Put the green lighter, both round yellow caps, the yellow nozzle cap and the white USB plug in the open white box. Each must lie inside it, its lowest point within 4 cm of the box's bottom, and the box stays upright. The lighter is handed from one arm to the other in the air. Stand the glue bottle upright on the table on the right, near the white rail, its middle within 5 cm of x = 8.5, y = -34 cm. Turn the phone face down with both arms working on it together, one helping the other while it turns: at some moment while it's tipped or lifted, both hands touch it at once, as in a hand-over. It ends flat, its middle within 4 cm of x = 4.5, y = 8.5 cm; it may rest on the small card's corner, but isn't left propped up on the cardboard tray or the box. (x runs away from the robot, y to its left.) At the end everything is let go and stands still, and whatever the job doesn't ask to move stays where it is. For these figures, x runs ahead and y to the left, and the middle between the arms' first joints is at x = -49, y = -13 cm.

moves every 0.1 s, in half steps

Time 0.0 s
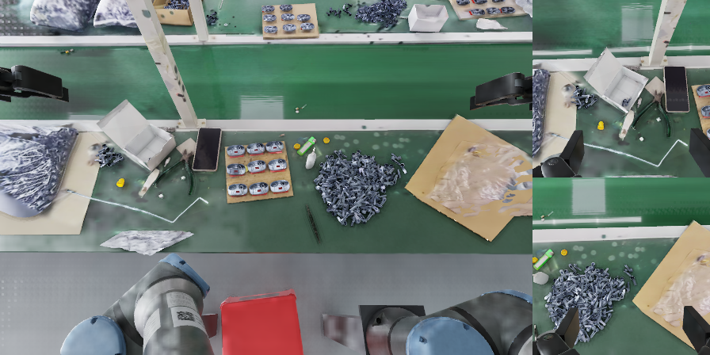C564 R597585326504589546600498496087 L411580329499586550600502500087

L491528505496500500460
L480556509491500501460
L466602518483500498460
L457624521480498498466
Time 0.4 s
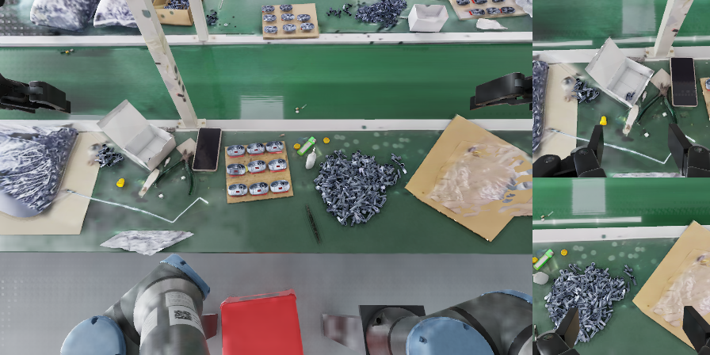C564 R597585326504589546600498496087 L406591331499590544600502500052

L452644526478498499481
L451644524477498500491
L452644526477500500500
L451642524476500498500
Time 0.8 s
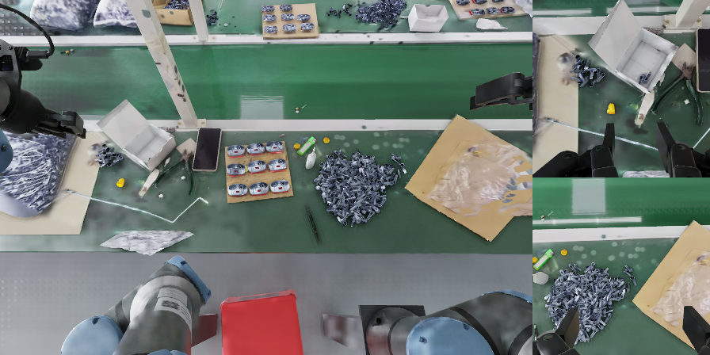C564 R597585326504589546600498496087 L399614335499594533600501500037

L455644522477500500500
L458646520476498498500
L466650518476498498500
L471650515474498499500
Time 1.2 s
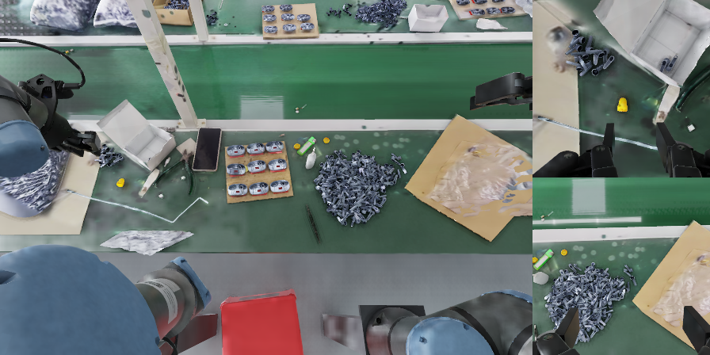C564 R597585326504589546600498496087 L390644340500599516600500501037

L482644508474500499500
L488636503476500498500
L496606500481498500500
L499582498486498499500
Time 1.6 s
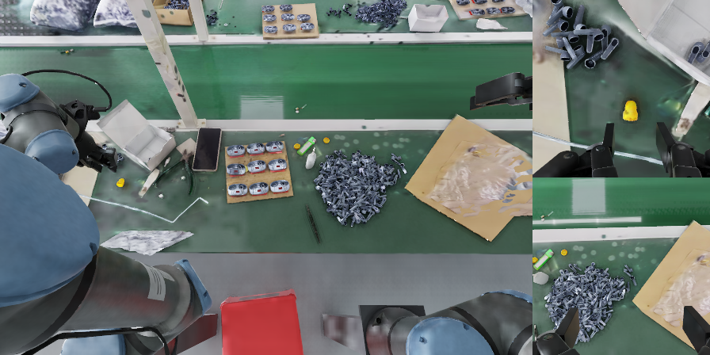C564 R597585326504589546600498496087 L388665341500600503600500501037

L500540500493500500500
L499518498
hold
hold
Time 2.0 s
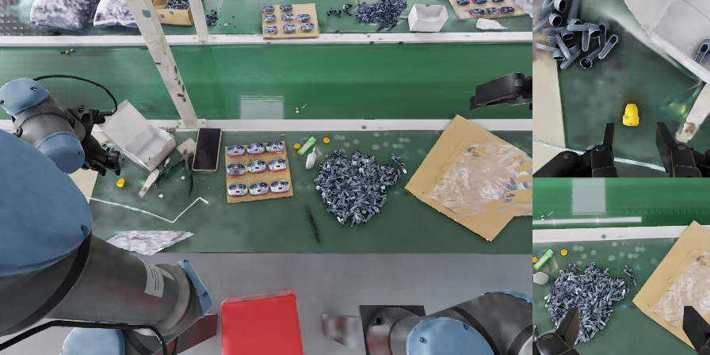C564 R597585326504589546600498496087 L388670341500600500600500501037

hold
L500506477
L500510456500498500500
L499522447500496500500
L498530457500494500500
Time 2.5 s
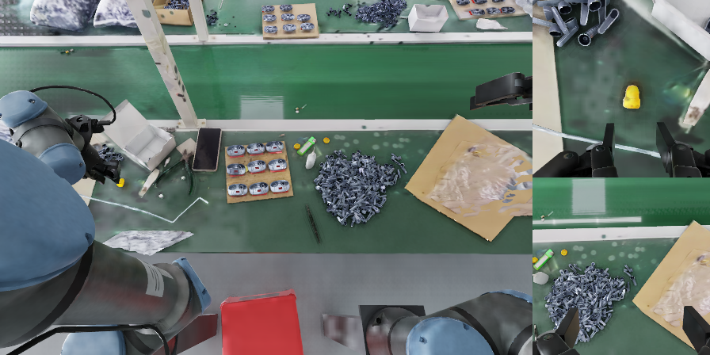C564 R597585326504589546600498496087 L388673334500600500600500503037

L498536501
L499534542500496500500
L501538553
L501544534
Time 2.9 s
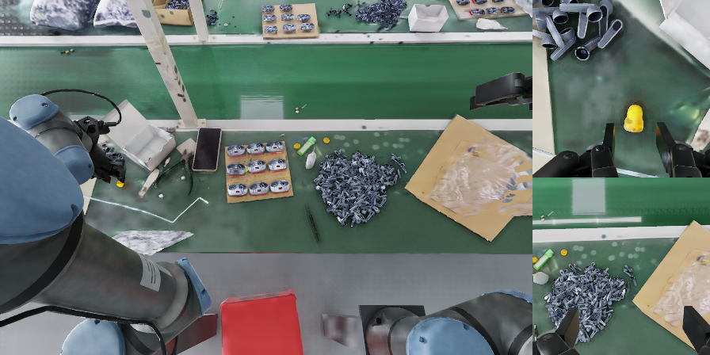C564 R597585326504589546600498496087 L387678338500600500600500505037

L502540511
L502534503
L502518499500498500462
L500508500500498500462
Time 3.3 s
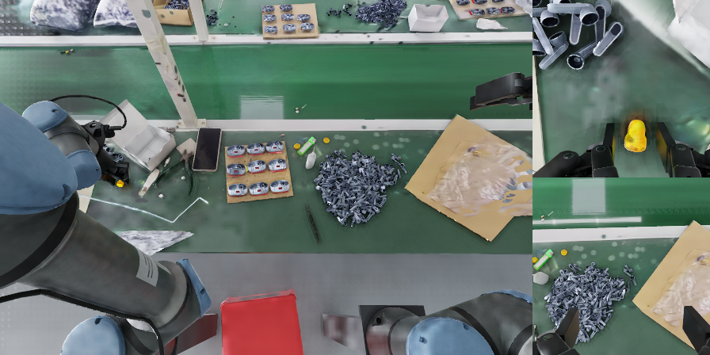C564 R597585326504589546600498496087 L387684340500600500600500506029

L502502499500500500463
L502502499500500500478
L503502501500500500482
L500500500500500500482
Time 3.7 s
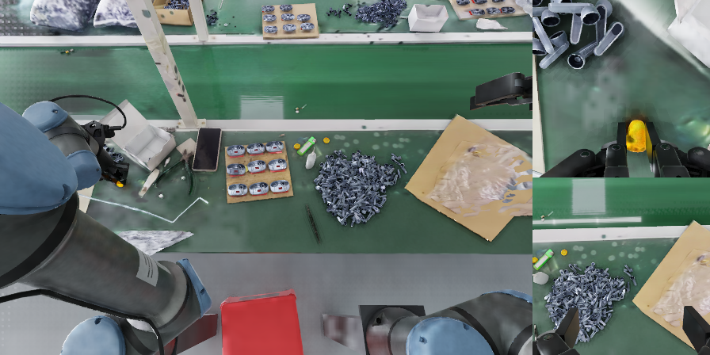C564 R597585326504589546600498496087 L388685340500600500600500506018

L500500500500500500482
L502470499
L502442499
L500392500
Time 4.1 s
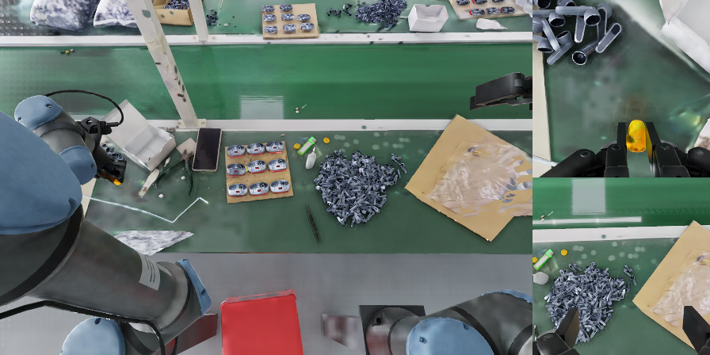C564 R597585326504589546600498496087 L388680339500600500600500506018

L502368499
L515354482502490499490
L528360465502480496490
L555410459503456494490
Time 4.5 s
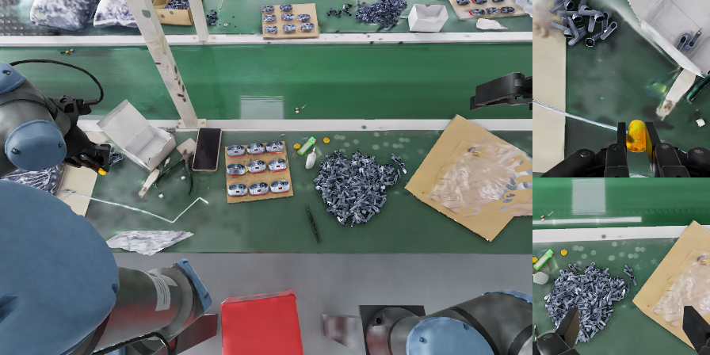C564 R597585326504589546600498496087 L392654335502600501599498515018

L569454464507440491490
L574494519507430489490
L565496571507430489490
L554502626506430490490
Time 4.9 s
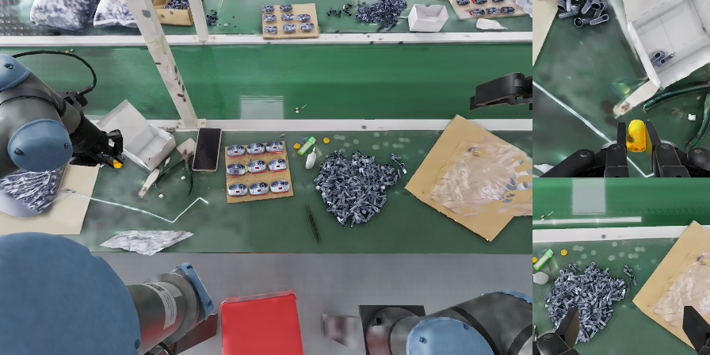C564 R597585326504589546600498496087 L402651338506600506587491549018

L549504638506432490490
L540532639506438490490
L537558627507444491490
L526602587503462494490
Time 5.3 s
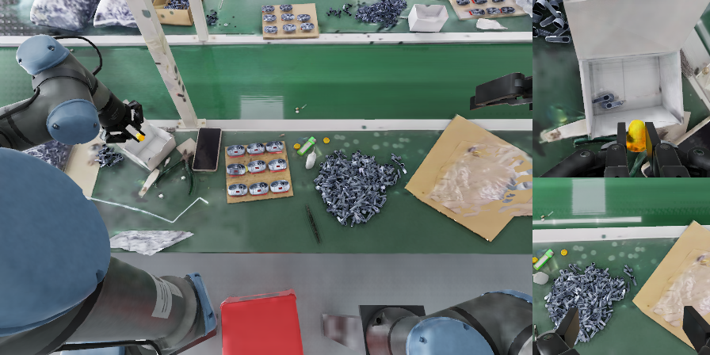C564 R597585326504589546600498496087 L411658364509599514557484581018

L517624557502476496490
L506622522501490497490
L505604509
L503570501
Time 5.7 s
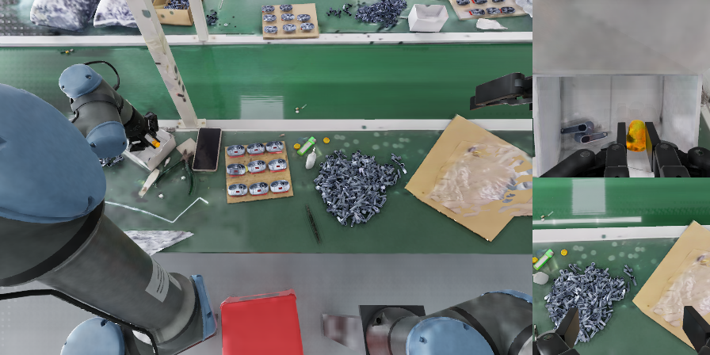C564 R597585326504589546600498496087 L412676369509598515550482585018

L500550500
L500522500500500500514
L500510500500500500508
L500500500500500500508
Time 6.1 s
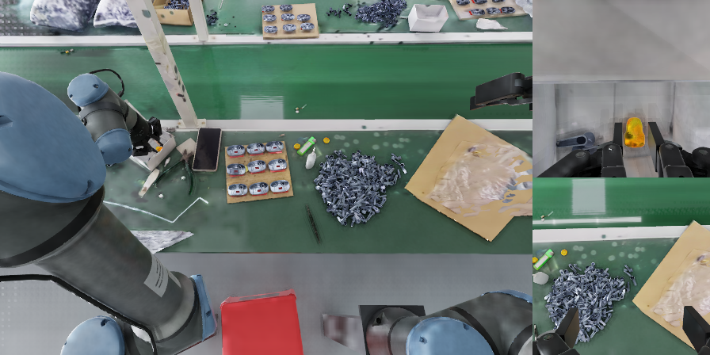C564 R597585326504589546600498496087 L413682369509598515550482585023

hold
hold
hold
hold
L498476497499500503500
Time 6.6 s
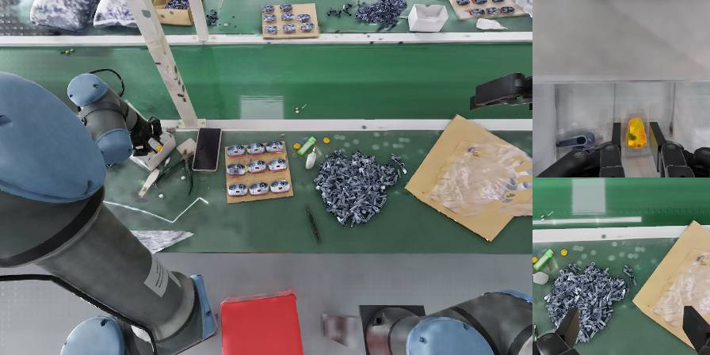C564 R597585326504589546600498496087 L413682369509598515550483585026

L496452493501500506500
L492410486502498511500
L490390483502498515500
L514384469501496521519
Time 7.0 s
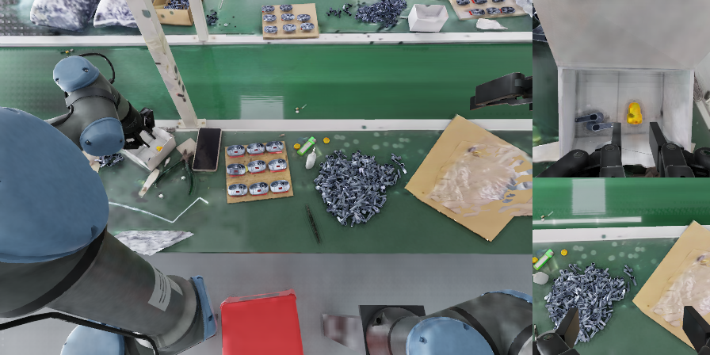C564 R597585326504589546600498496087 L411667366502599516550486585026

L537394457502496527519
L575444442502494531519
L591488435501494534507
L567550456502494531500
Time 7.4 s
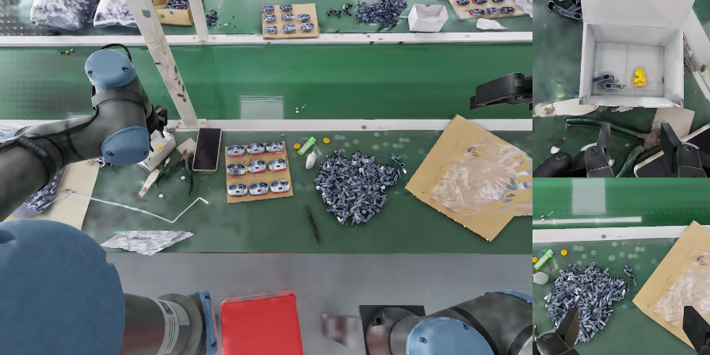C564 R597585326504589546600498496087 L424658357482597516549494587045

L527576479503496528500
L494580501501498518500
L490562503498498513500
L490530503
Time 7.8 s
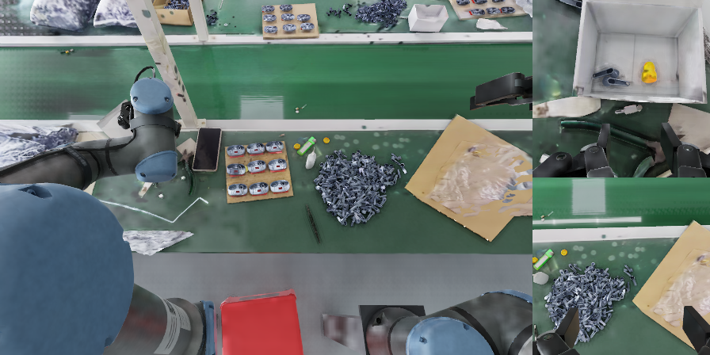C564 R597585326504589546600498496087 L424670356471594516548500588045

L496514500
hold
hold
L494512501494502490500
L490524503488504479500
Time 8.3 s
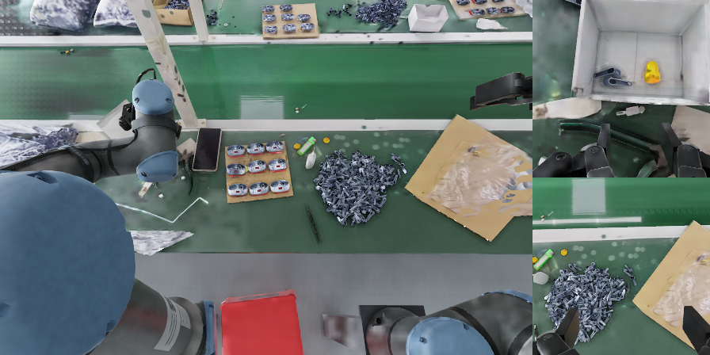C564 R597585326504589546600498496087 L424671356471595515548500588045

L485544506484506472500
L485556506484506472500
L487552505490502483500
L490540503495500491500
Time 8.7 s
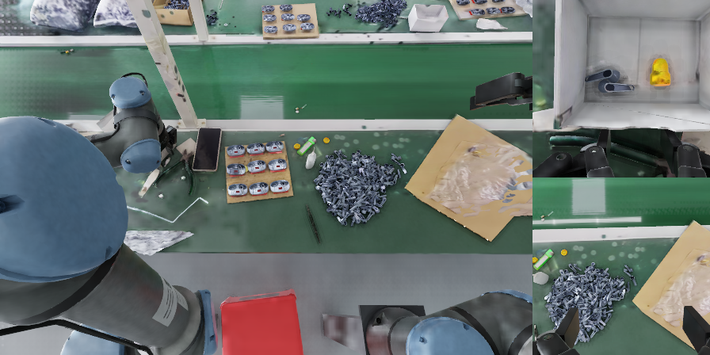C564 R597585326504589546600498496087 L421680357488599507551500586045

L497530502
L496530500
L498520501
L497510499
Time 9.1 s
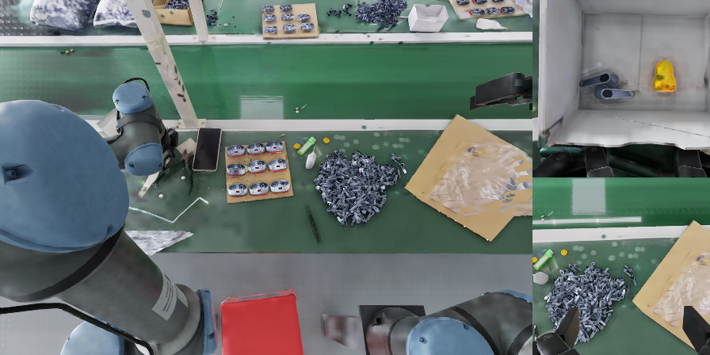C564 R597585326504589546600498496087 L421685358488599507551500586045

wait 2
L500502500
L501504497
L501504497500500500460
L500502500500500500460
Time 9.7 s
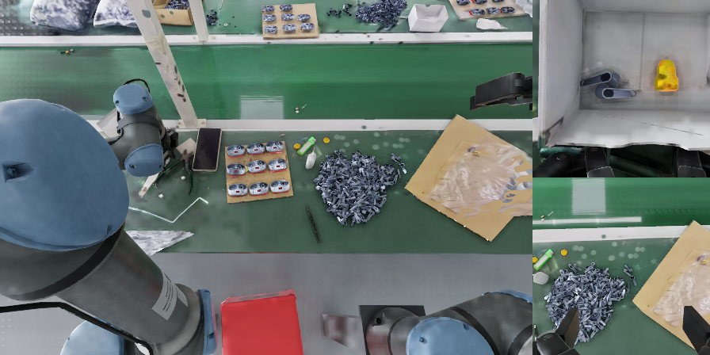C564 R597585326504589546600498496087 L421685357488599507551500586038

L500502500500500500460
L500500500500500500468
L500498496500500500472
L501498497500500500483
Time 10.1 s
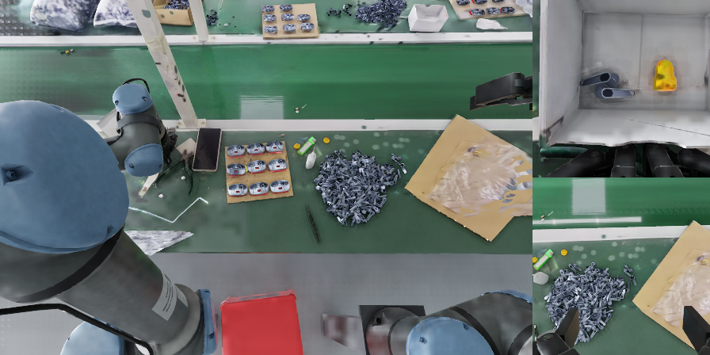C564 R597585326504589546600498496087 L421685358488599507551500586006

L500500500500500500493
L500500500
L502498503
L502496499
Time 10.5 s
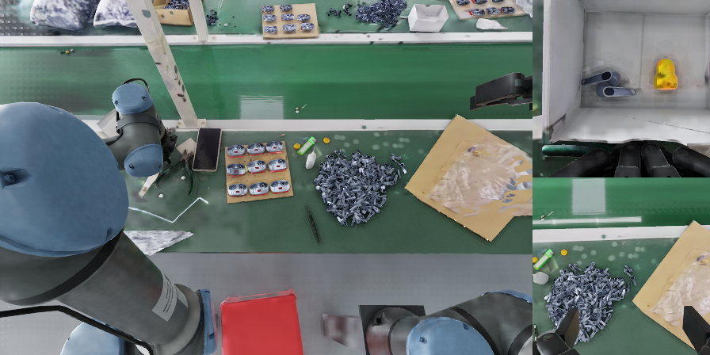C564 R597585326504589546600498496087 L421684357488599507551500586000

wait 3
L500496500
L500492500
L500492500500500500540
L499496503500500500540
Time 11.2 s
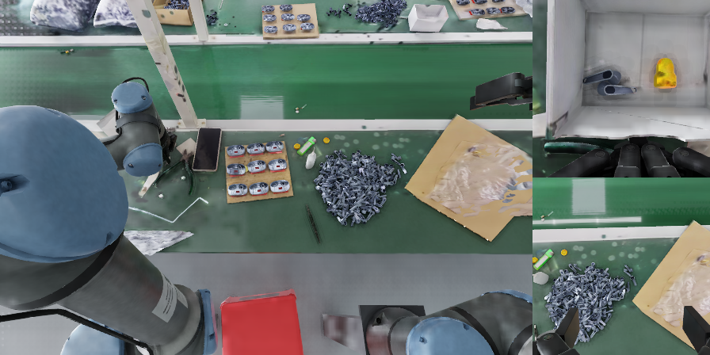C564 R597585326504589546600498496087 L421683357488599507551500586000

L499500503500500500540
L499500503500500500537
L500500500497500499525
L500500500497500499513
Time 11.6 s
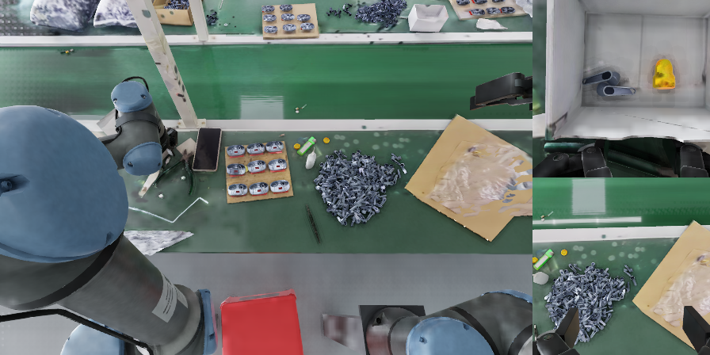C564 R597585326504589546600498496087 L421683357488599506551501586049

hold
hold
hold
L501506502
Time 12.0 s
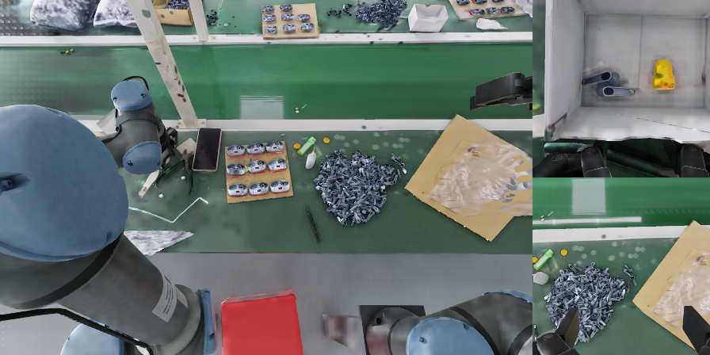C564 R597585326504589546600498496087 L421683357488599506551501586049

L502510503498500497500
L504512502494500490500
L503508501491500484500
L500504500493500488500
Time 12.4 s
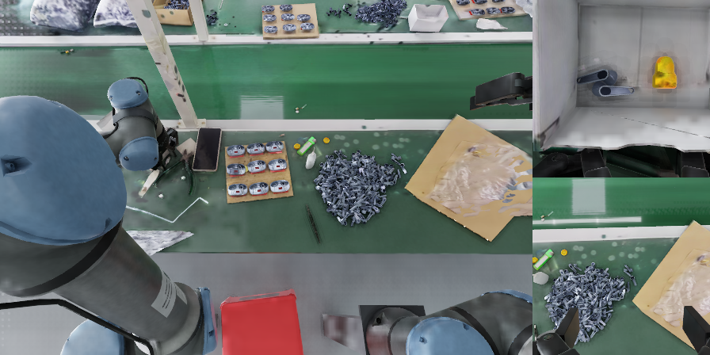C564 R597585326504589546600498496087 L422685357494600503551501586049

hold
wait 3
L498502501
L499504503
L499502503500500500460
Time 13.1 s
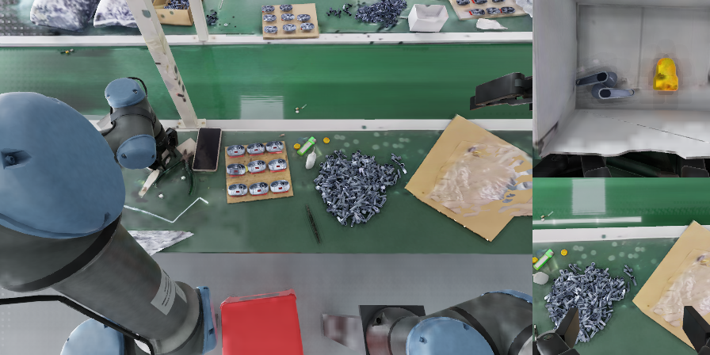C564 R597585326504589546600498496087 L422686358496600501551501586049

L501500502500500500460
L500498500500500500460
L500498500500500500466
L500498500500500500466
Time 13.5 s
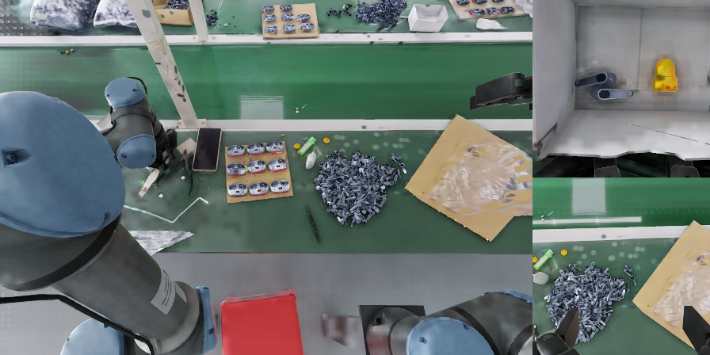C564 R597585326504589546600498496087 L421686358496600501551501586034

L500498500500500500466
L502468499503500501490
L503436501505500501490
L502388496508500502490
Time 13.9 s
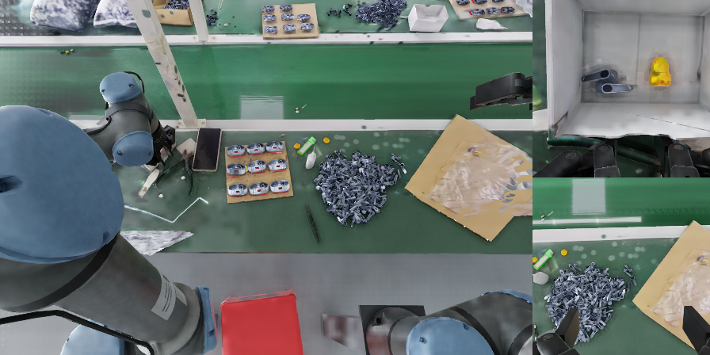C564 R597585326504589546600498496087 L422678358495600503551500586034

L501364495510500501490
L473368479513502502490
L446394467515502503490
L430452523516502504490
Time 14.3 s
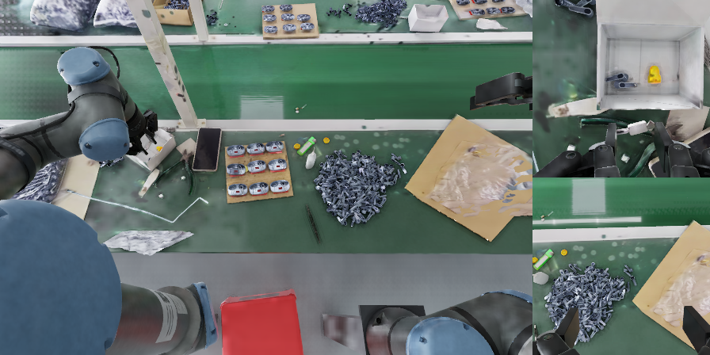C564 R597585326504589546600498496087 L416657354494599512552493585034

L434492590515502503490
L454564611515502503490
L470608578515502503490
L490626534511500503490
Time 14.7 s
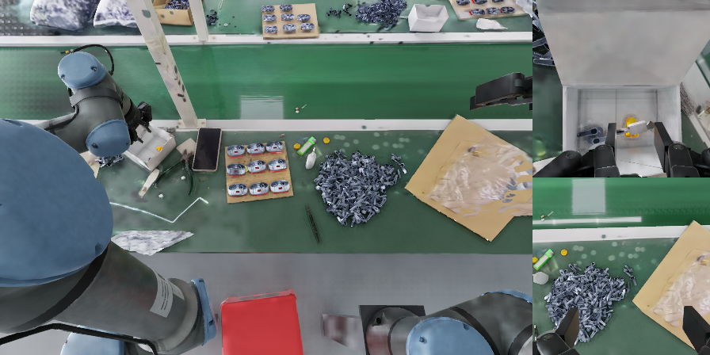C564 R597585326504589546600498496087 L408668370492597522553486584034

L494610517508500502490
L498576501
L500556500
L501526497500500500514
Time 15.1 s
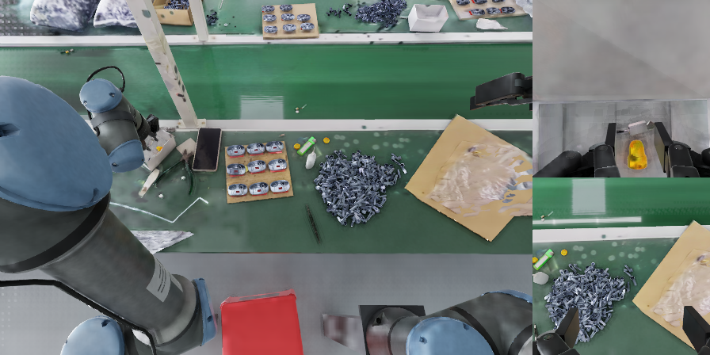C564 R597585326504589546600498496087 L407681372491597525553484583034

L501512497500500500508
L501502497500500500508
L500500500500500500505
hold
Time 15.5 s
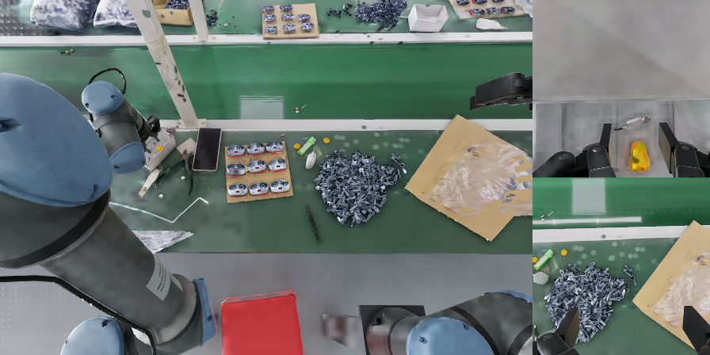C564 R597585326504589546600498496087 L408682371491597525553484583042

hold
hold
hold
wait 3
L502472492
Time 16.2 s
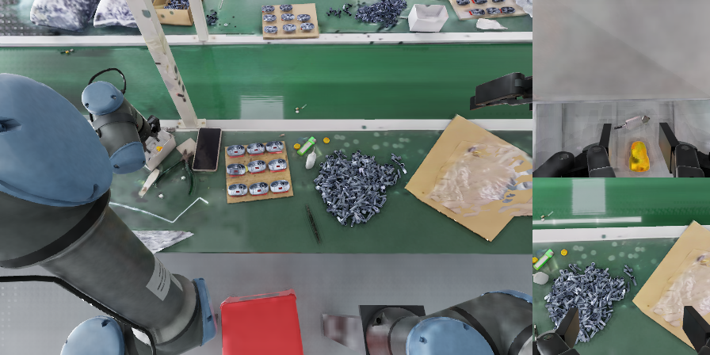C564 R597585326504589546600498496087 L408682371491597525553484583042

L504442484
L525402476500502500493
L544384472499502498493
L592408483497502499494
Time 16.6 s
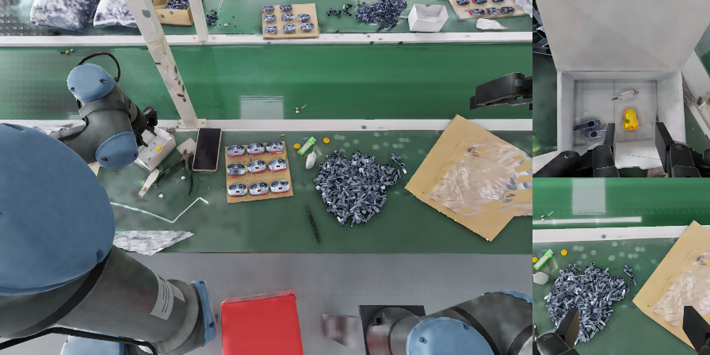C564 R597585326504589546600498496087 L413665367492597524554484583035

L622446495495502499500
L650486507492504498500
L651492508492506498500
L655500511492506498500
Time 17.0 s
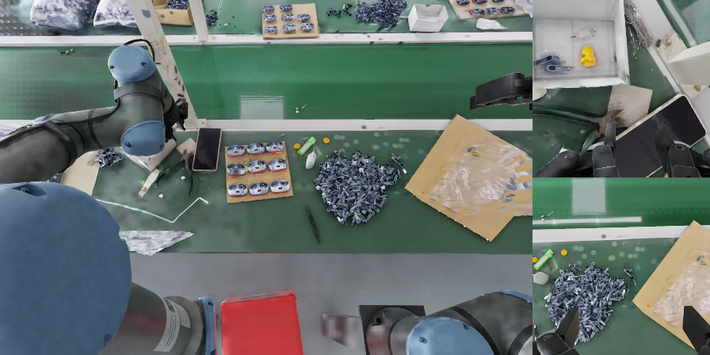C564 R597585326504589546600498496087 L439660368494598520556487582036

L652500510490506499500
L652500510492504498500
L652502510492504498500
L654502509492504498500
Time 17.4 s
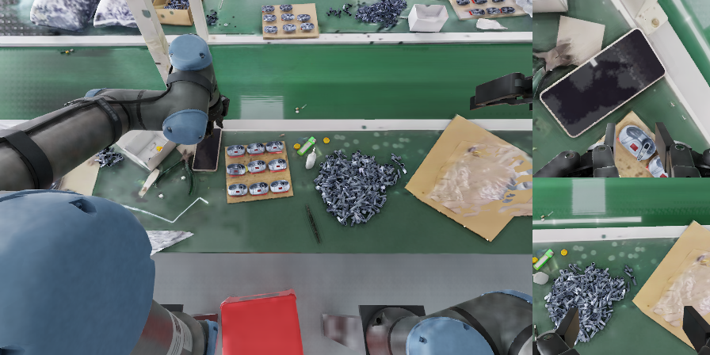C564 R597585326504589546600498496087 L467660370496599515558490581036

L653502512490504499500
L652502510493504500500
L652502510493506500500
L652502510492506498500
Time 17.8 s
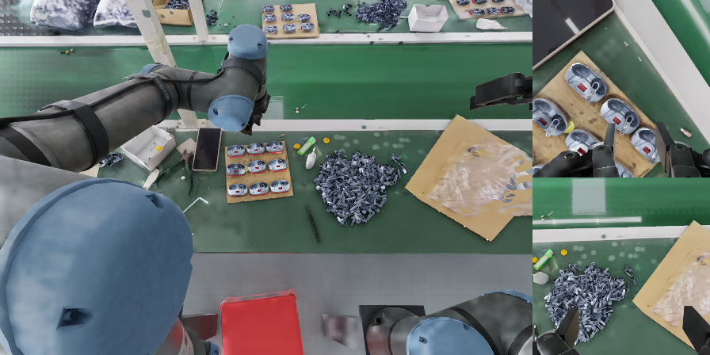C564 R597585326504589546600498496087 L495660371497599510560494579036

L653502512492506498500
L654502509492504498500
L654502509492504498500
L654502509490504499500
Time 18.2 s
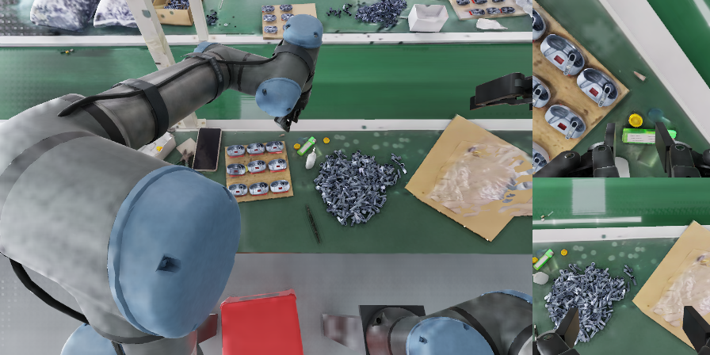C564 R597585326504589546600498496087 L523660374499600505563497578036

L654504509492504498500
L641520507492504498500
L628538508492504498500
L581554503495504499500
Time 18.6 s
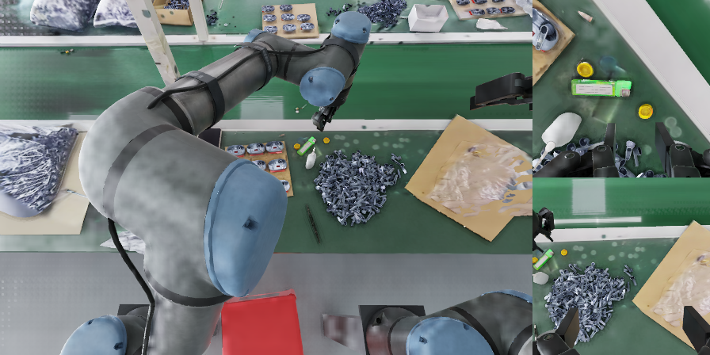C564 R597585326504589546600498496087 L548664375500600500565500576036

L545558501
L509540499
L504520500
L501504497
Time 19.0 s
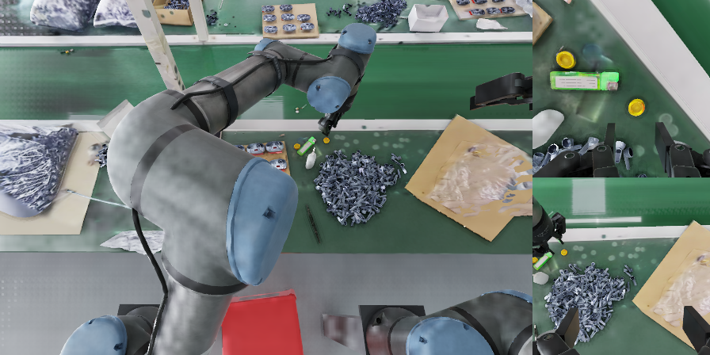C564 R597585326504589546600498496087 L551670375500600499565500576036

L501504497
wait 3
L503526505
L505550513
L504568511
L501566506
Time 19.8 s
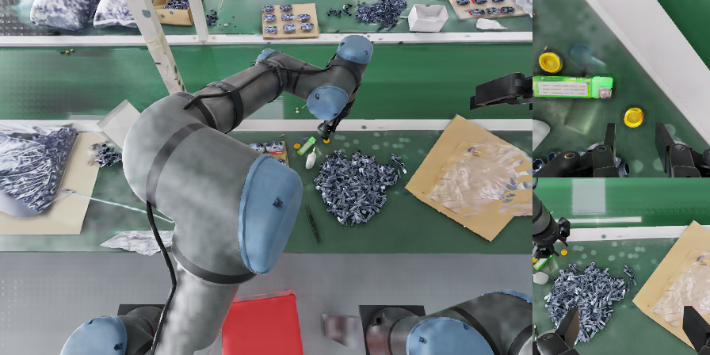C564 R597585326504589546600498496087 L552679377500600499565500576036

L501552502
L500540500
L498518501500500500464
L498508501500500500464
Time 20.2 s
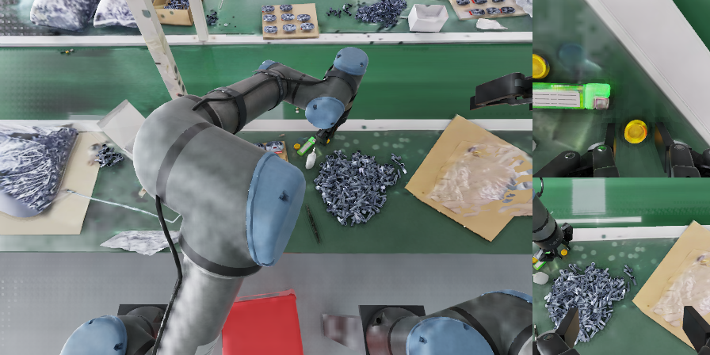C564 R597585326504589546600498496087 L552685377500600499565500576028

L498500501500500500464
L498500501500500500479
L500500500500500500480
L498500501500500500480
R483518515498504501460 L498468501502498503490
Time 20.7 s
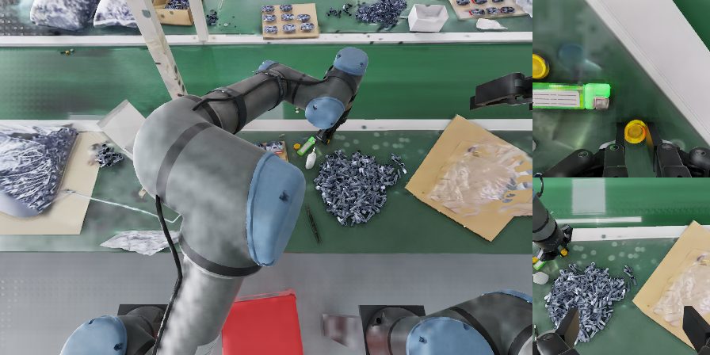C564 R597585326504589546600498496087 L552685377500600499565500576020

R468538528495508503460 L496436500503496505490
R443568552490514503460 L472390496504492507490
R429584565489518504469 L449370488507492508490
R416596575487520505484 L403392478507492508490
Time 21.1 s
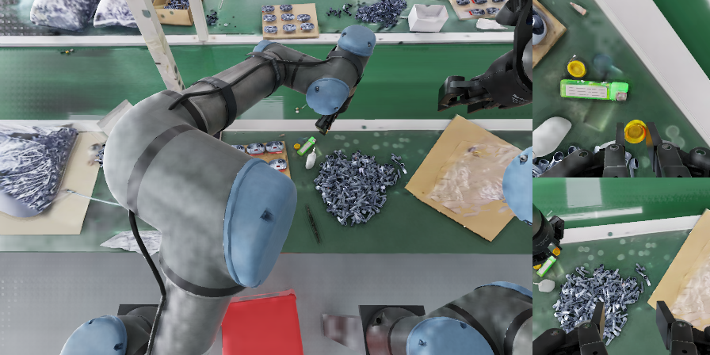C564 R587597335505591540599500487044 L546668375496600502562501579020

R416596575487520505493 L373426470506494506490
R419598575487520505500 L351466465504496502490
R417598577487520505500 L349480464
R416598575485520506500 L348494462503498501490
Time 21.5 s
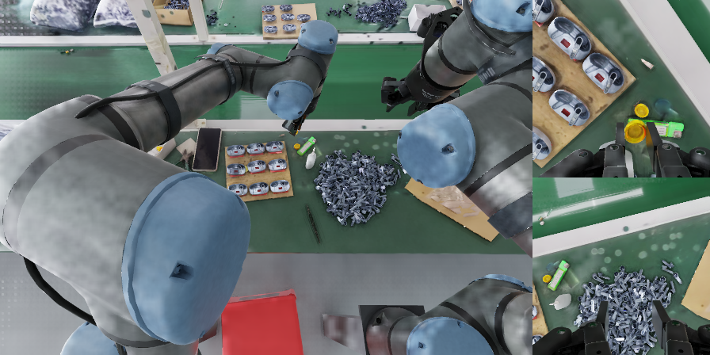C564 R572615349507595532597502474040 L520661368494600503560501580020

R415596576485520506500 L346494463502498503490
R416594575488520507500 L346494468
R415594576488520507500 L345494473502498503490
R416596575488520507500 L344496480
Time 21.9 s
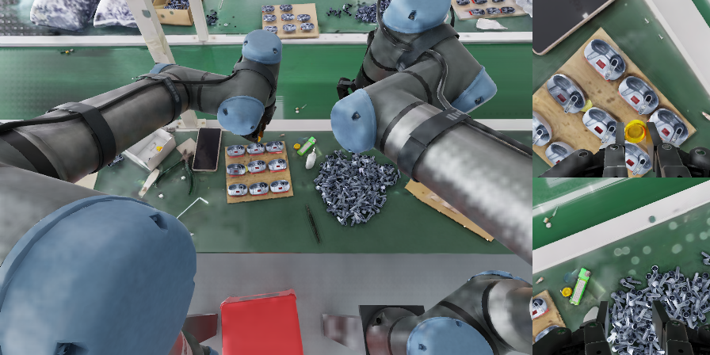C564 R557632363506597523592503462040 L491661362492600504559502581020

R416600575485522506500 L343496486504496502490
R427610566483526507500 L342496496
R434618557482530508500 L342496500
R452622540480532509500 L343496509501498502490
